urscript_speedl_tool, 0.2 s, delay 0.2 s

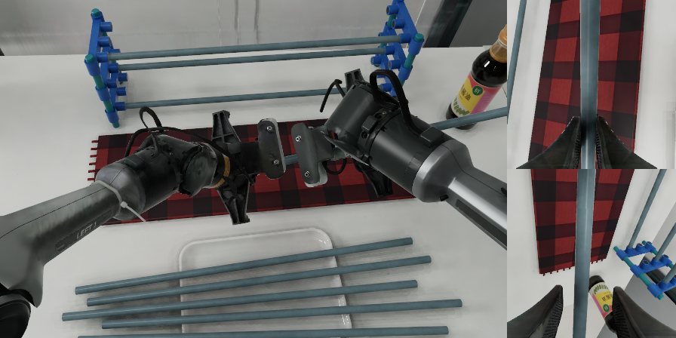R 172 508 381, 29 80 52, -24 -47 85, 41. L 1 594 382, 38 79 49, 19 45 -87, 12. Camera 717, 1 84 54, 100 -1 0

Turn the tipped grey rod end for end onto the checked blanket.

speedl(in_tool([-0.036, -0.007, -0.126, -0.06, 0.45, 0.90]), a=5) # right
rq_move(147) # right
speedl(in_tool([0.029, 0.049, -0.098, -0.14, 0.05, -0.56]), a=5) # left
rq_move(255) # left
